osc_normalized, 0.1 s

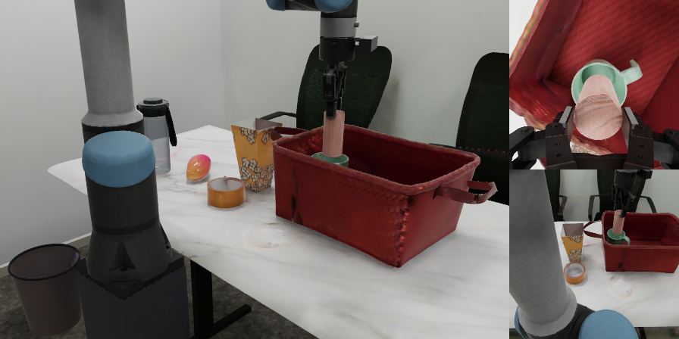R 471 -139 235, 0 0 -100, -95 -30 0, 43. Camera -435 -649 470, 73 59 -35, 63 -78 0

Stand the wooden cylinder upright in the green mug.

[-0.003, 0.002, -0.128, 0.000, 0.000, 0.000, 0.94]
